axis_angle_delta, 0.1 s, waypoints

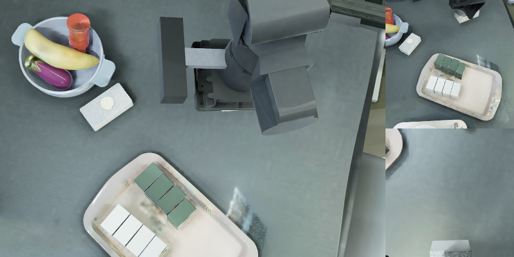R -139 -221 75, 21 5 -98, 32 -95 1, 33. L -38 136 231, -8 -73 -68, -99 11 0, 74. Camera -117 12 700, 7 -26 -96, -97 -26 0

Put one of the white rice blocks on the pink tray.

right position: 0.0 1.2 -0.1; rotation: 0.03 0.19 -0.98 0.6; gripper: 0.0
left position: 0.0 0.0 0.0
